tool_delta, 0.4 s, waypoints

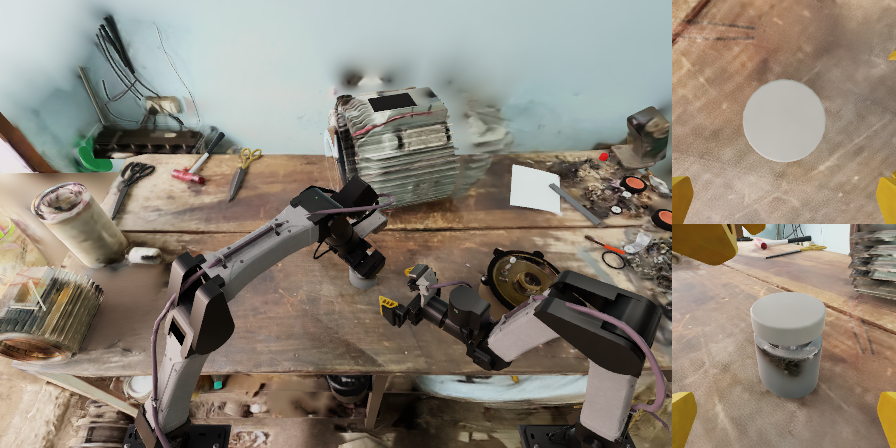R 127 738 427, -71 19 68, 69 0 72, 93. L 34 671 475, 29 92 27, 69 0 -73, 93. Camera 820, -2 76 64, 100 2 0

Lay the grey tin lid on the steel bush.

done
